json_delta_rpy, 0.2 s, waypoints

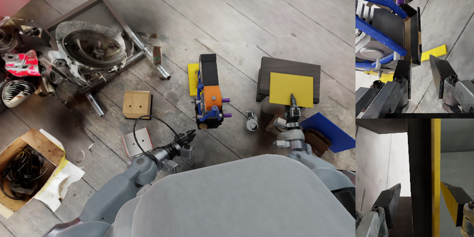R 350 -551 117, 97 -24 -8, 8 -3 100, 50. L 278 -78 159, 41 -75 -52, -70 12 -71, 22. Camera 102 32 1203, 24 -5 -97, -22 -98 0

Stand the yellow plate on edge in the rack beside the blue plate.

{"right": {"position": {"x": -2.2, "y": -0.1, "z": -1.1}, "rotation": {"roll": 0.0, "pitch": 0.2, "yaw": -0.3}}, "left": {"position": {"x": 0.1, "y": 0.1, "z": 0.0}, "grip": 0.22}}
